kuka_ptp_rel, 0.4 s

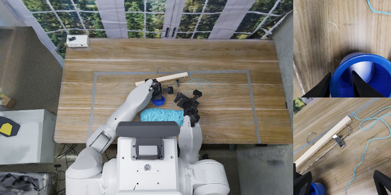R joints 25 3 -5 129 -44 -47 -30, 443 -236 128, 77 1 -63, -33 -85 -41, 89. L joints 19 9 -43 -91 -61 43 90, 477 -85 33, -2 -24 -97, -100 0 2, 30. Camera 48 10 1371, 30 -1 -95, -1 -100 1

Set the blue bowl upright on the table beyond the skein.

R: GRIP(88.9)
L: PTP_REL {A1 0.02, A2 -0.07, A3 -0.06, A4 -0.01, A5 -0.04, A6 0.15, A7 -0.17}
L: GRIP(0.0)
